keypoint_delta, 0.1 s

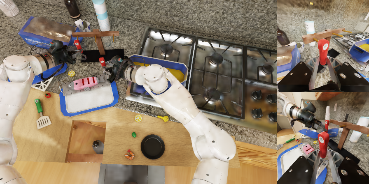R -157 697 434, -79 40 47, 51 1 86, 20. L -300 703 537, 58 45 68, 78 -6 -63, 20. Camera 849, 0 92 40, 100 0 0

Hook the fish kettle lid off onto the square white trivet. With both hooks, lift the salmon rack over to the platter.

R500500500507500511493500489 L500500507490501508508500493
